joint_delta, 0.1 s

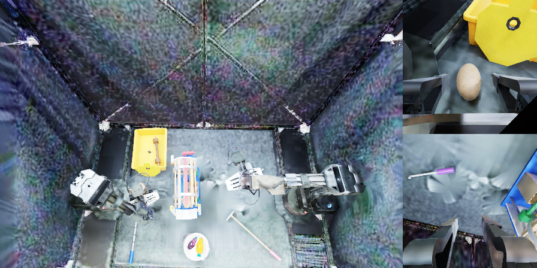R joints 2 -13 13 -19 84 73, 54 -154 240, 33 11 -94, -35 94 -1, 30. L joints -27 9 52 32 79 -163, 50 316 41, 75 33 -57, 41 -91 1, 64. Camera -225 -6 1236, 45 2 -89, 2 -100 -1

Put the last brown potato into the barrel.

R500500500500500500501 L491526506501480486501
